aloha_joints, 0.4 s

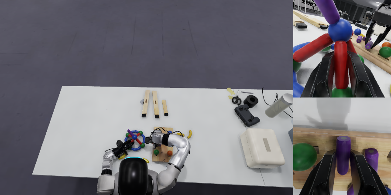R joints -85 -49 93 -12 48 62 37, 259 -112 44, 0 1 -100, 100 -4 -1, 17. L joints 5 10 0 5 -20 5 -58, 277 42 52, 56 -83 0, -78 -53 33, 17. Camera -103 -45 1184, 54 -1 -84, -1 -100 0
[0.087, 0.172, -0.003, 0.086, -0.342, 0.095, -1.007, 0.20, -1.488, -0.849, 1.627, -0.215, 0.831, 1.087, 0.651, 0.20]

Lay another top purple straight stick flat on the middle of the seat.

[0.087, 0.172, -0.003, 0.086, -0.342, 0.095, -1.007, 0.00, -1.487, -0.851, 1.630, -0.216, 0.828, 1.087, 0.651, 0.35]
